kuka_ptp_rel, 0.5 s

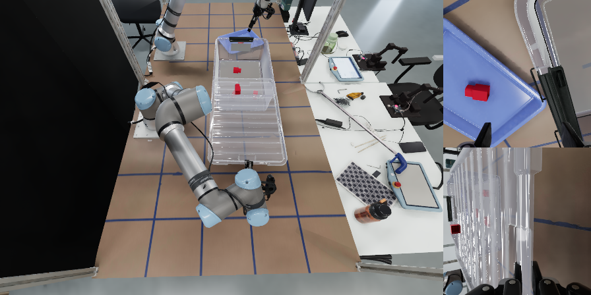R joints 32 -35 38 -37 -62 -72, 535 -747 179, 3 87 -49, -2 -49 -87, 13. L joints -89 -121 -63 -103 100 22, 634 302 227, -28 15 -95, -39 -92 -4, 72. Camera 411 -1118 995, 0 49 -87, 100 -1 0

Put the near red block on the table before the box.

R: GRIP(0.1)
L: PTP_REL {A1 -9.41, A2 8.57, A3 -19.15, A4 20.49, A5 -5.56, A6 -16.11}
L: GRIP(57.9)
